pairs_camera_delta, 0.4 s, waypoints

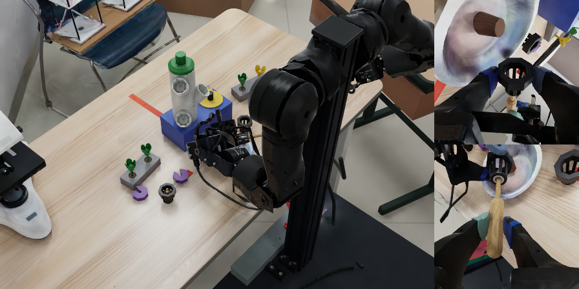R 146 -36 1411, -71 63 30, 10 -33 94, 16. L 46 -11 1428, 31 -11 95, -21 -98 -4, 40. Camera 1126, 0 -67 -74

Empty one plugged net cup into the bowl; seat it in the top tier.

R: position x=-12 y=+2 z=+2 rotation rx=+0.1 ry=+0.1 rz=+0.2 grip=-16 | L: rotation rx=+0.0 ry=+0.0 rz=+0.1 grip=-40
